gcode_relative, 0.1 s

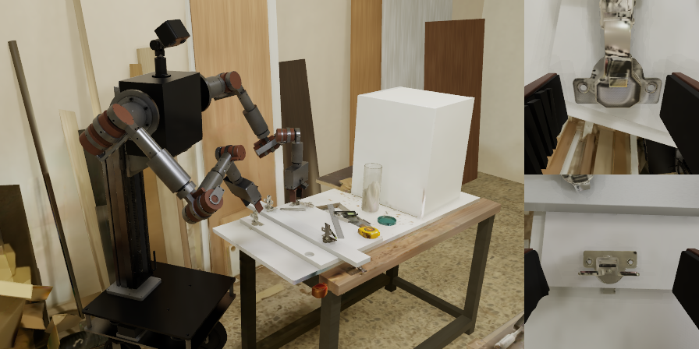R 300 50 104, 26 45 -86, 86 -51 0, 72. L 401 314 53, 0 0 -100, -19 -98 0, 52. Camera 941 -1617 887, -32 88 -34, 94 34 0

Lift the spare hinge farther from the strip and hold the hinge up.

T1 G91 G1 X0.0 Y0.0 Z0.0 A0.0 B0.0 C0.0 S72.0
T2 G91 G1 X0.2 Y-0.4 Z-2.8 A-0.1 B0.1 C-0.1 S46.6
